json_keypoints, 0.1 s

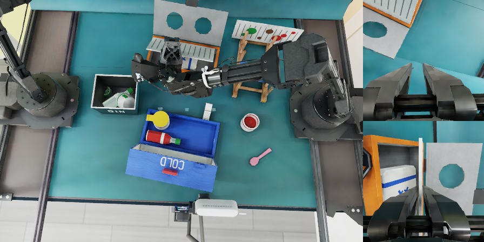R 170 60 91, 83 16 -54, 56 -8 83, 4. L 297 162 232, -20 -6 -98, -27 96 -1, 15. Camera -277 6 836, 27 0 -96, 4 -100 1
{"right": {"points": [70.8, 41.8, 155.7, 163.5, 61.5, 81.1, 176.7, 59.5, 100.7]}, "left": {"points": [320.3, 169.2, 349.3, 291.8, 178.3, 231.8, 301.3, 144.8, 232.1]}}

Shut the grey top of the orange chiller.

{"right": {"points": [74.1, 34.3, 145.7, 167.7, 53.8, 72.6, 178.9, 52.2, 89.1]}, "left": {"points": [320.4, 169.5, 349.2, 291.9, 178.5, 231.7, 301.3, 145.1, 232.0]}}
